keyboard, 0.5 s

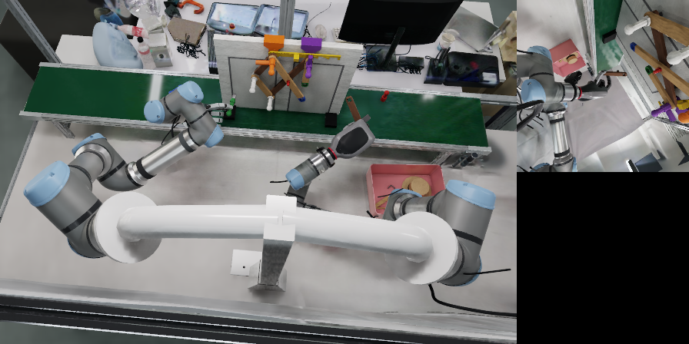R 407 1274 775, 15 35 92, 83 -55 7, 25, tips -35 109 199, -34 150 200, -24 122 123, -46 121 109, -64 115 91. L -104 1260 832, 86 -7 50, -10 95 30, 14, tips 40 114 192, 37 143 194, 26 121 119, 47 120 105, 66 113 87. Camera 1623, 0 92 40, 100 0 0

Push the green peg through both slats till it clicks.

R> a63 r29 w27 i19 q14 l19 x25 L> d126 r37 s45 k14 e1 l31 x14
